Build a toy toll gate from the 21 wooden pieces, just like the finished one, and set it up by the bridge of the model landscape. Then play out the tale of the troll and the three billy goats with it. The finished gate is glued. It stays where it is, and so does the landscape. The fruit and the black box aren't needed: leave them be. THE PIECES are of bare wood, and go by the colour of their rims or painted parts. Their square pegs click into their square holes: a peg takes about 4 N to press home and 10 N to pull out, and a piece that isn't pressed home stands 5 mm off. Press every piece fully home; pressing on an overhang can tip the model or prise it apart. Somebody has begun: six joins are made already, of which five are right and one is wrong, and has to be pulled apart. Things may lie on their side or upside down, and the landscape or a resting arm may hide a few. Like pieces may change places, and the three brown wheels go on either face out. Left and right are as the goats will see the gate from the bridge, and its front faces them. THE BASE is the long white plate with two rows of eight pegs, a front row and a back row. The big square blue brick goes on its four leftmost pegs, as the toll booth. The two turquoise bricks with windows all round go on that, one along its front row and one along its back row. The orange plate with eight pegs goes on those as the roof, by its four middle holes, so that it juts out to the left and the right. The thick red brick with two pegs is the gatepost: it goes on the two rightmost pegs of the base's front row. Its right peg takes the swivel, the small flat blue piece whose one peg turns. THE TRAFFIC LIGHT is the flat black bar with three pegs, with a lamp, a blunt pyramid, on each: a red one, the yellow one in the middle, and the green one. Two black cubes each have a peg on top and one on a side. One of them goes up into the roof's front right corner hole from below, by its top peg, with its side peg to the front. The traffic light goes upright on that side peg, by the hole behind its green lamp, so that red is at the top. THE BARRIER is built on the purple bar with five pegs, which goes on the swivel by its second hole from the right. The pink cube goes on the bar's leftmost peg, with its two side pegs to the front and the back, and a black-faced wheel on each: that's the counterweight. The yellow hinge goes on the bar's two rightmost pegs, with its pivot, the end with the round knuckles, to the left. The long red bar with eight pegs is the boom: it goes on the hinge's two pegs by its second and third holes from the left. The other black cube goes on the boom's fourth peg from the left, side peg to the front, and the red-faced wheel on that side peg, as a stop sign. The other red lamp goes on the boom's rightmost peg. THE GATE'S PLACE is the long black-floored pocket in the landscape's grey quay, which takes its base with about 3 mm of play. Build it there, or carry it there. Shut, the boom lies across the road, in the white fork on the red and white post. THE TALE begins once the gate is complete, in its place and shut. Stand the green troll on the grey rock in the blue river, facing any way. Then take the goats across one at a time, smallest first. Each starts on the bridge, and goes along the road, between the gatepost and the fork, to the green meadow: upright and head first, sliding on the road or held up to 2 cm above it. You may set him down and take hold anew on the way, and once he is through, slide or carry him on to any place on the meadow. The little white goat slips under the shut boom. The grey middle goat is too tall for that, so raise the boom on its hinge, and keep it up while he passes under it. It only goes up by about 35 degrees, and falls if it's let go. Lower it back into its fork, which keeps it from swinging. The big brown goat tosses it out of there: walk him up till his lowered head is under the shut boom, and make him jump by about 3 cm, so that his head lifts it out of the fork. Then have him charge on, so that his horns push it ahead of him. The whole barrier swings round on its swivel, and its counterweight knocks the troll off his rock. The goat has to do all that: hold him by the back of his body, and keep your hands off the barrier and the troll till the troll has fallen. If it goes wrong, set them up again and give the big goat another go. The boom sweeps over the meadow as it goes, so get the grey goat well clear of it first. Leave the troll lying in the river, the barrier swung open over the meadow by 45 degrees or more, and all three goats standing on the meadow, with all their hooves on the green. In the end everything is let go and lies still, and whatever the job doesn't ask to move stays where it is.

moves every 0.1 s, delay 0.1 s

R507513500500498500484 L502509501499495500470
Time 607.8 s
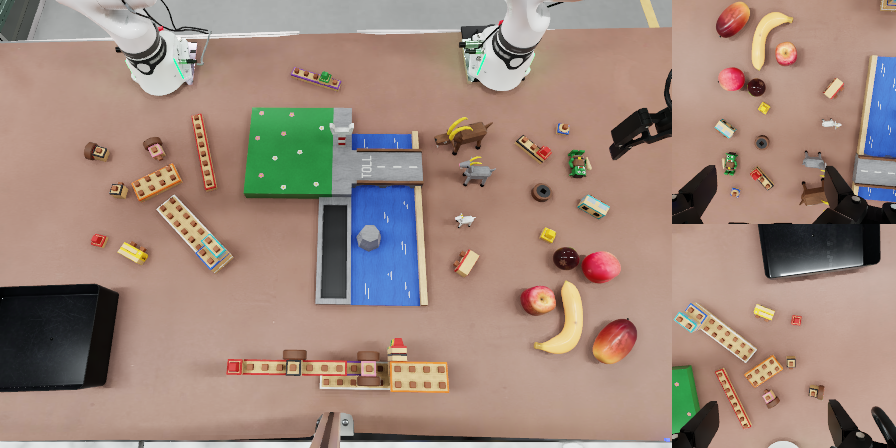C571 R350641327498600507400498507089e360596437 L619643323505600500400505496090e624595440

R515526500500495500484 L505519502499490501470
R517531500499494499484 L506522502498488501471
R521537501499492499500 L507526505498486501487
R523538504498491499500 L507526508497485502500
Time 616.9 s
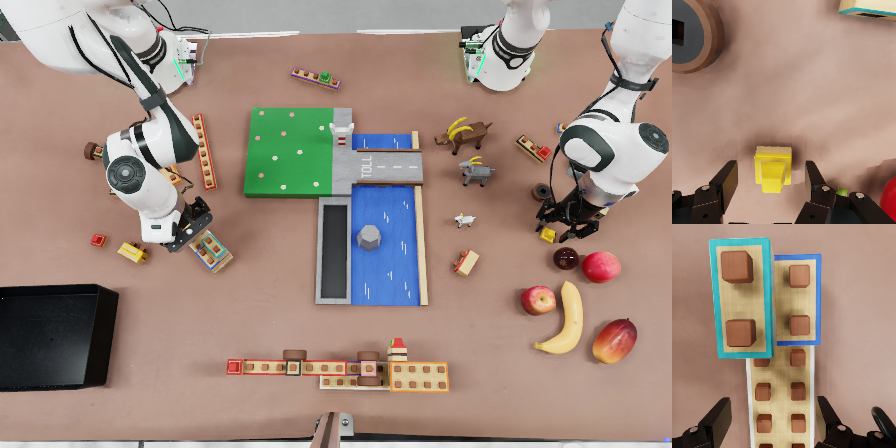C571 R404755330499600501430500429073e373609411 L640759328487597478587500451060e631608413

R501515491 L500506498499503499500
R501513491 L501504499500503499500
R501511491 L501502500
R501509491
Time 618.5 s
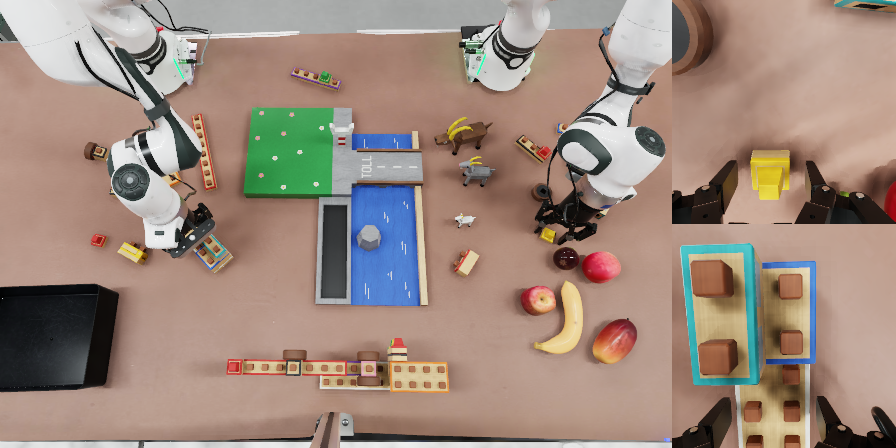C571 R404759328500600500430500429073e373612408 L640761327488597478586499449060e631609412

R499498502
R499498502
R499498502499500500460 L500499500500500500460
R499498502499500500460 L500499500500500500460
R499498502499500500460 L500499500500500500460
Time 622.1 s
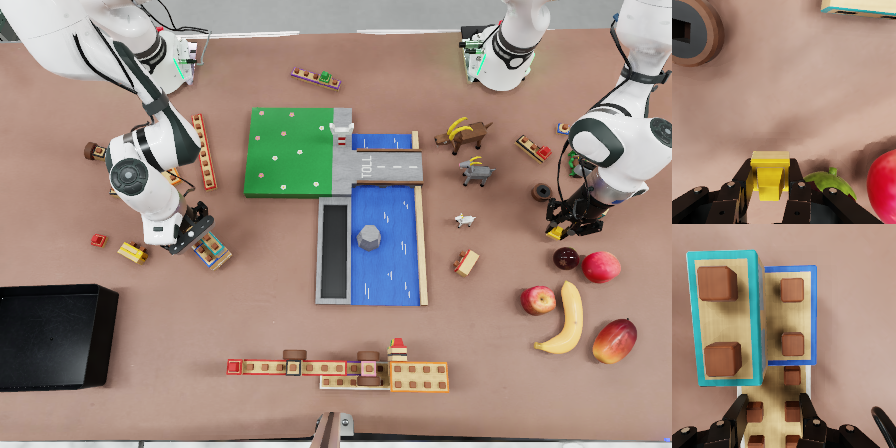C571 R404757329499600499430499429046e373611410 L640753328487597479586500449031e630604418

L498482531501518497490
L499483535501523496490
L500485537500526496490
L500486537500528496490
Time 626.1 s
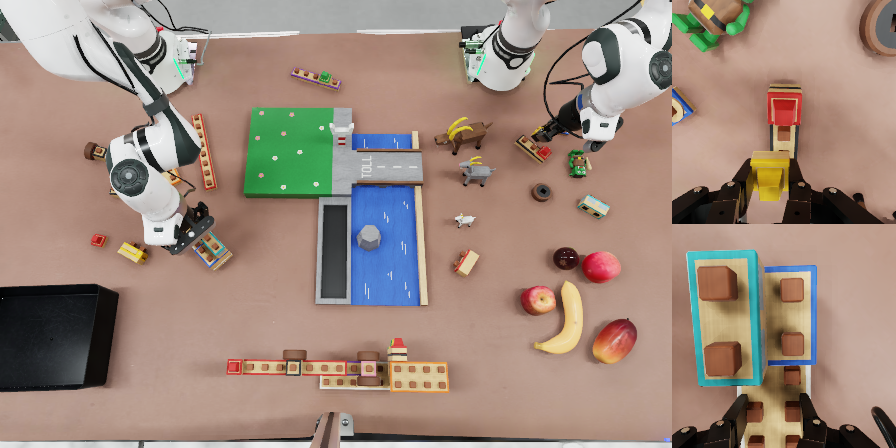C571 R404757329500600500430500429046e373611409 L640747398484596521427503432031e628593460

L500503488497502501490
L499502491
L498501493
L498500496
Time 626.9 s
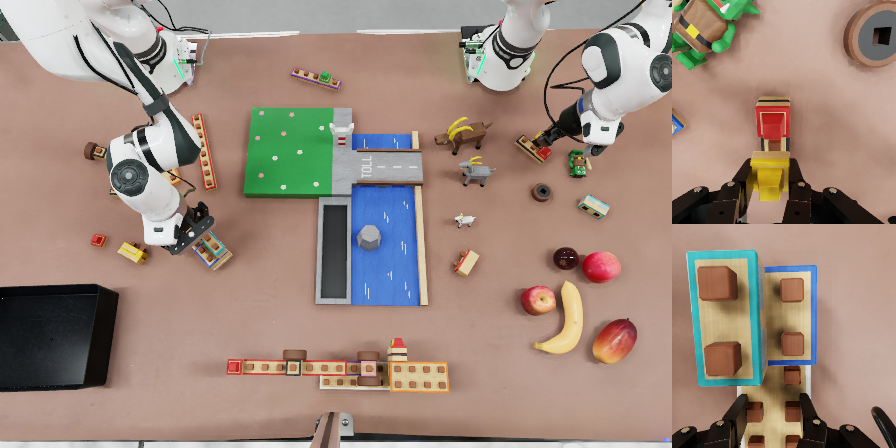C571 R404757329500600500430500429046e373611409 L640748395483597519426500433031e629593457

hold
L498504501501500501490
L497507502
L498509502
L499511502
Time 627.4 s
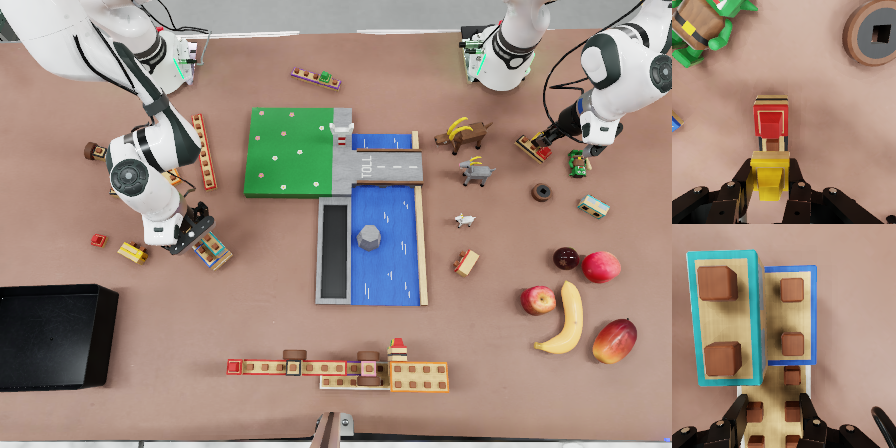C571 R404757329500600500430500429046e373611409 L639749395482597519426500433031e629593456

L500511501
L501511501
L502510500
L503510499
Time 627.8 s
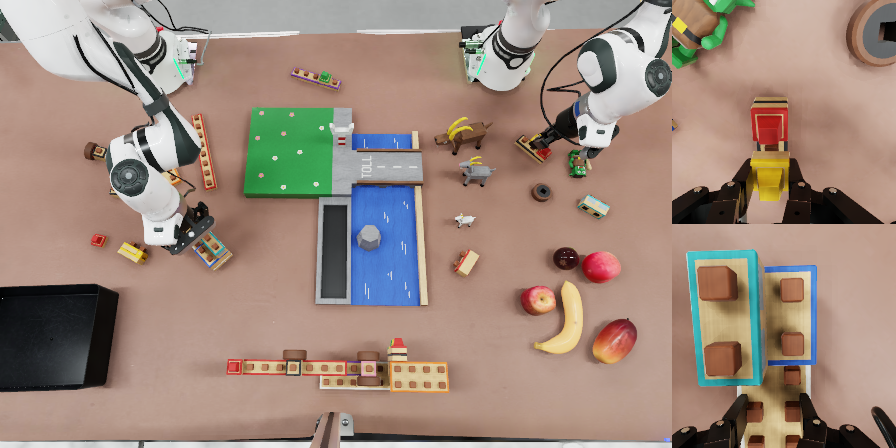C571 R404757329500600500430500429046e373611409 L639752395482597519426500433031e630593453

L502507499
L502504499
L501502499
hold
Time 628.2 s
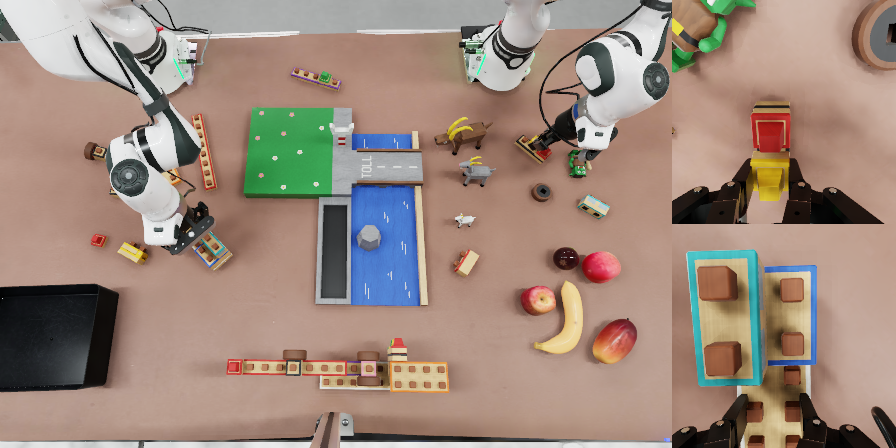C571 R404757329500600500430500429046e373611409 L640754395482596520426500433031e630593450

L501501499
L500502499
L500503499
L500503499
L501503499
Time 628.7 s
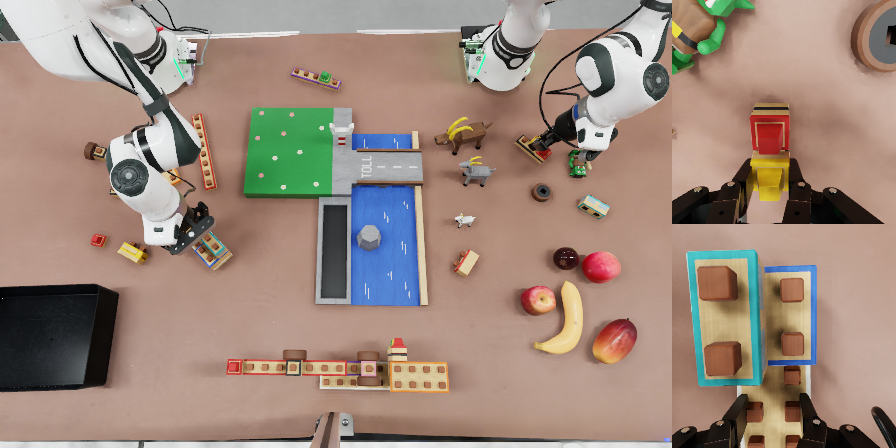C571 R404757329500600500430500429046e373611409 L640754395482597519426500433031e630594450

L501502500
L501502500
hold
hold
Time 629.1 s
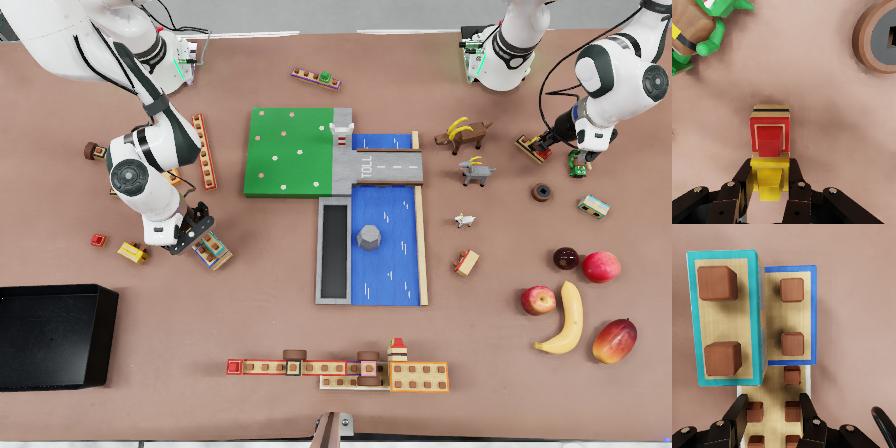C571 R404757329500600500430500429046e373611409 L640754395482596520426500433031e630594448

hold
L500501500
hold
L500501500
hold
L500501500
hold
L500501500
hold
L500502500
L500502500
L500503500
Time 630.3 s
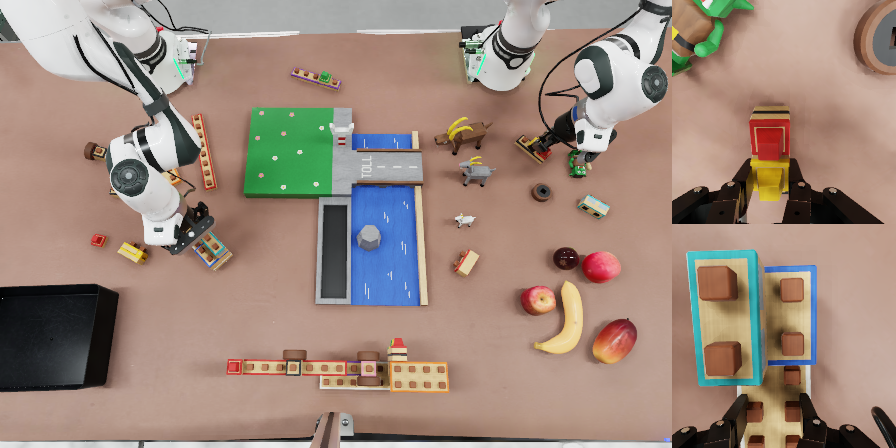C571 R404757329500600500430500429046e373611409 L640755395482596519426500433031e630594447

L500503500
L500504501
L500504502501500500490
L500505503
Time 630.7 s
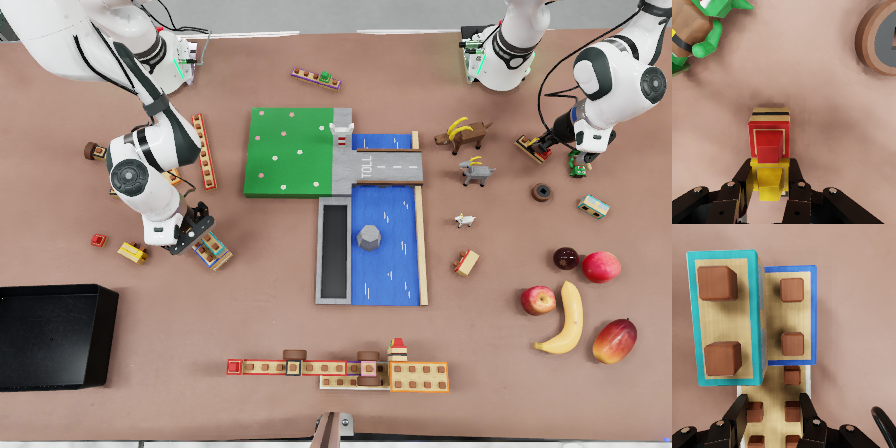C571 R404757329500600500430500429046e373611409 L640756395482596519426500433031e630594446

L500505504
L500506505502501499490
L500507506
L500507507
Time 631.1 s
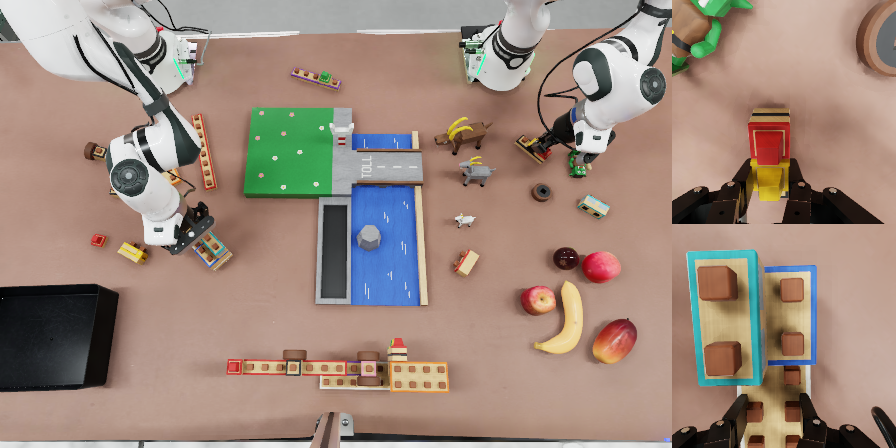C571 R404757329500600500430500429046e373611409 L640756395482596520426500433031e630594446

L500508508
L500505506
L500502504
L500502504
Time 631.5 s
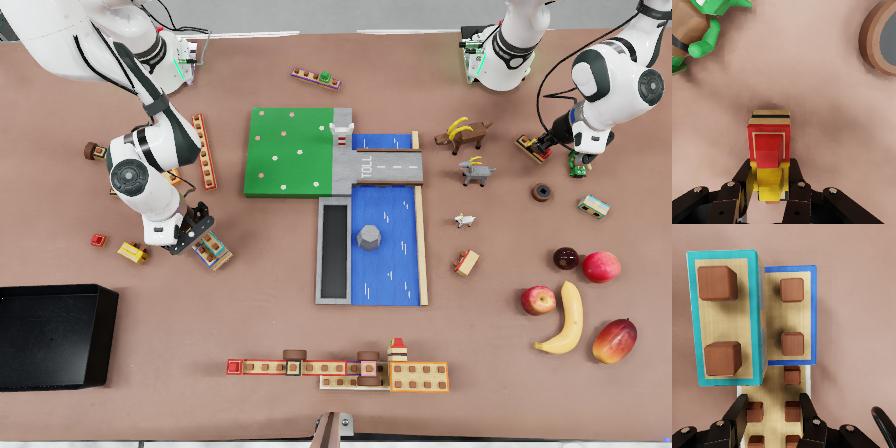C571 R404757329500600500430500429046e373611410 L640757395483596520426501433031e630594445

L500502504
L500502504
L500502504
L500502504
L500502504
L500502504
L500502504
L500502504
L500502504
L500502504
L500502504
L500502504
R500493500 L500501503501500500490
R500487500 L500500501
R500480500 L500500501500500500517
R500475501 L500500501500500500517
R504472501 L501492499500500500517
R508472501 L503484497500500500510
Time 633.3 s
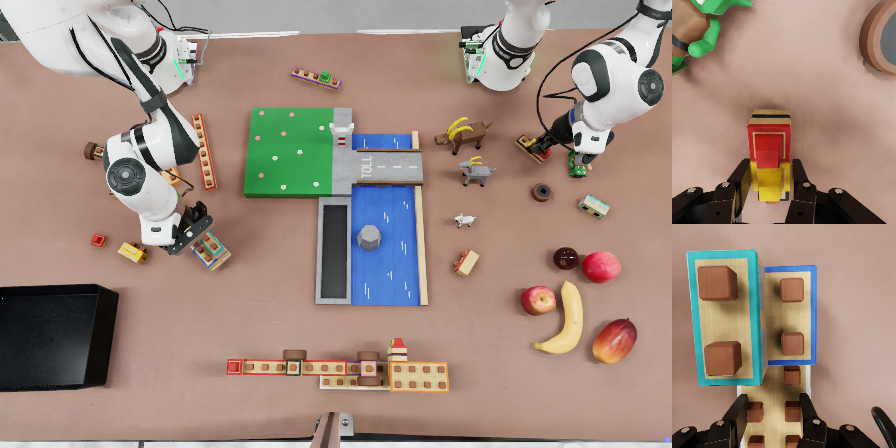C571 R404752328499600500429500429046e373609412 L640757395483596521426501433049e630594445

R520474499499503499490 L504475494
R531476498499506499490 L506468493
R541481496500509500490 L507464493
R547485495500511500490 L508463494
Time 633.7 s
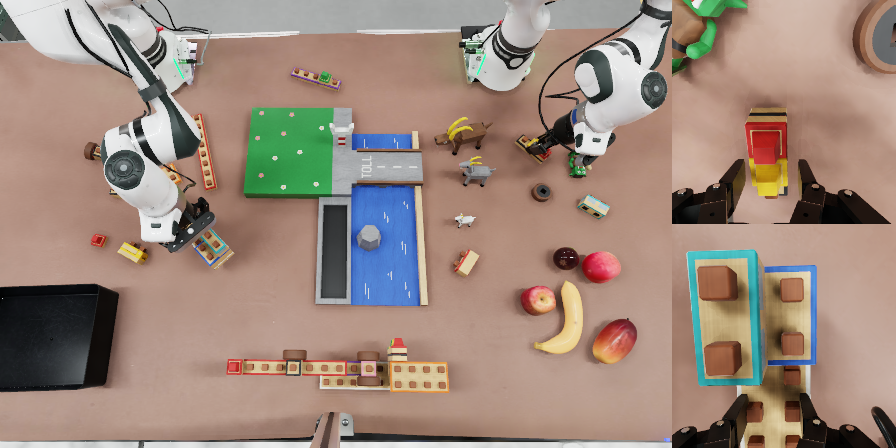C571 R409746327501600499428500430046e373608414 L640755394482596522424501435048e630594446

R548489493500512501490 L509464496498498499500
R549493491500513500490 L509462497498498498500
R549498489500514500490 L510460498499498498500
R549502487500514500490 L510457498499498498500
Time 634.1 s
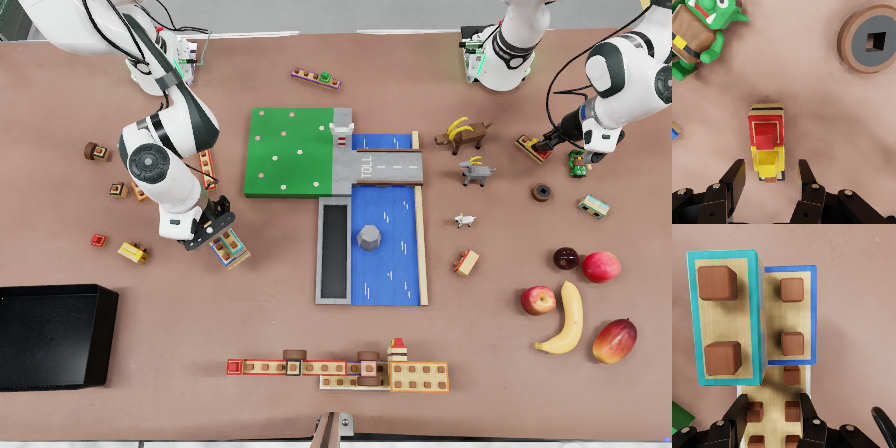C571 R423741327501600499422500438046e377608415 L640748392481596522424500435048e630593453

R549504486500514501490 L510456499499498498500
R550505486501515501490 L509456501498497497500
R550504485500515501490 L508457503498497497500
R549504484500515501490 L508466504498498497500
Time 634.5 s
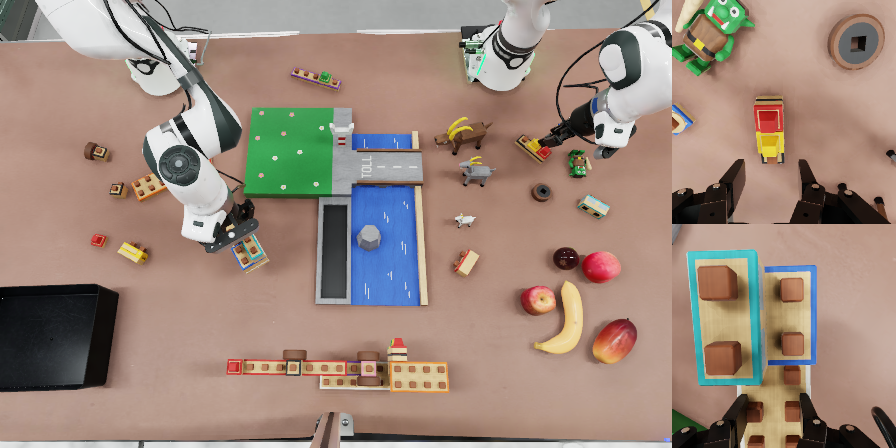C571 R438739325501600500414501448046e382612412 L641740391481595523424500435048e629593460

R549504484500516501490 L508475504499498497500
R548504483500516501490 L508483504499498497500
R548504483499516502490 L508487504500498496500
R548504482499516502490 L508488504500498496500
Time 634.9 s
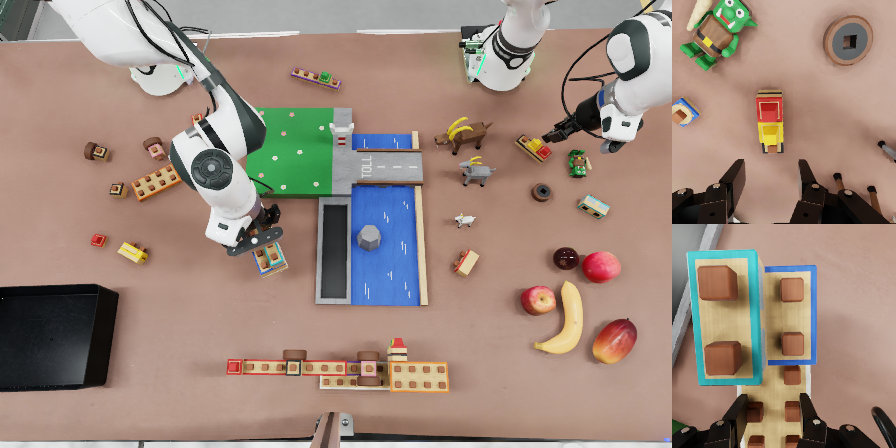C571 R455738323502600500407502462046e389618408 L641735391480596522424499435048e628593466

R548505482499516502490 L508488504500498496500
R548505482499515502490 L506489503499498497500
R548506481499515502490 L504490501
R548507481499515502490 L501494501
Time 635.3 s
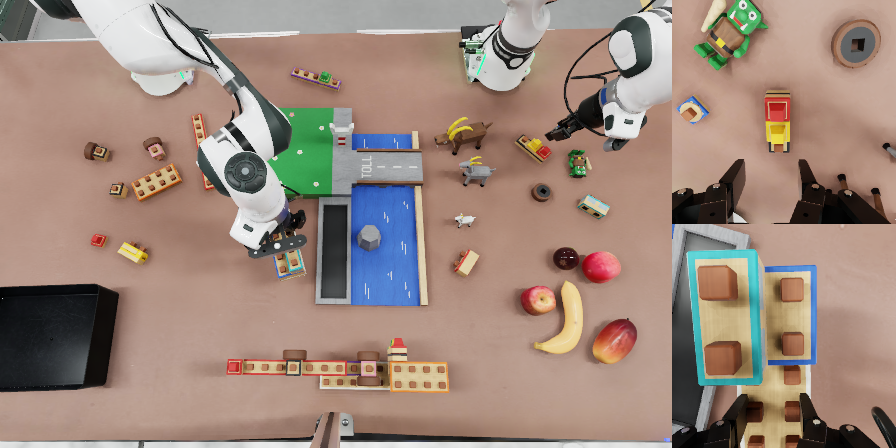C571 R467737321501600501404502473046e396623406 L643733392482596522425502433048e627593468

R549508481499515501490 L499498501
R550510481499515501490 L498502502
R550511481499515501490 L498504503
R546516481499514502490 L499504502
